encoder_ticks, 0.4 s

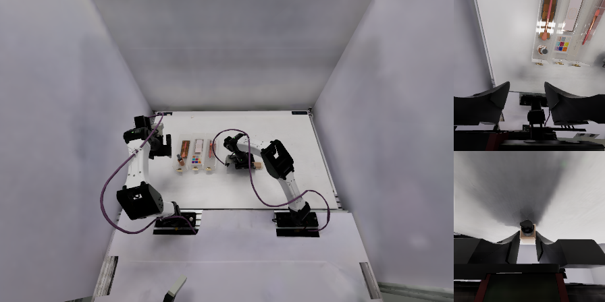R joints 42 132 99 -70 11 -47, 306 -105 22, -1 -29 -96, 100 0 -1, 33. L joints 15 80 79 -67 3 9, 269 368 207, 40 3 -92, 8 -100 0, 82. Camera -196 25 966, 54 2 -84, 0 -100 -2
2527,3545,3172,1252,2178,1515,33,2214,2955,2944,1289,2086,2154,82

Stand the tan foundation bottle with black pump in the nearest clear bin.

2527,3473,3149,1256,2169,1505,0,2214,2955,2944,1289,2086,2154,82
